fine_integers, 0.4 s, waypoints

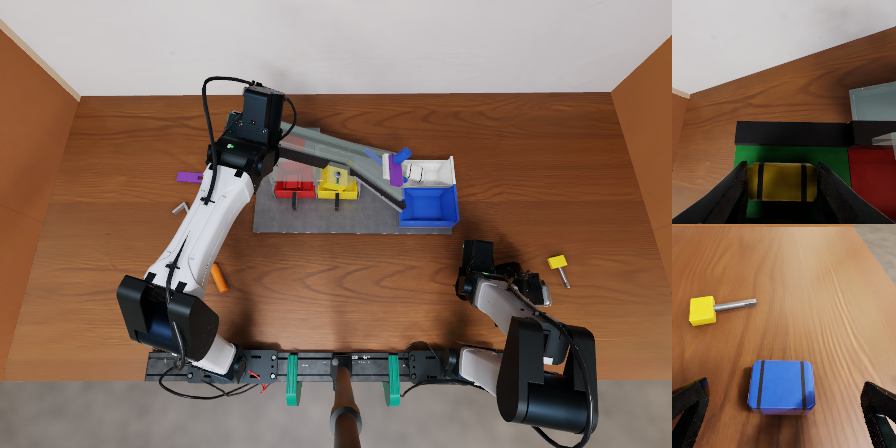R 152 -420 61, -6 -87 -49, -100 7 -1, 93. L 477 203 263, 70 35 -62, -1 -87 -50, 41. Camera 49 9 891, 32 1 -95, 0 -100 -1
15170,-41994,6128,15104,-16223,8911,9323,47714,20277,26275,-24494,2788,-10007,4084

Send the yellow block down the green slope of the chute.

15245,-41971,6128,15119,-16257,8921,9444,47656,20434,26207,-24517,2736,-9868,5622
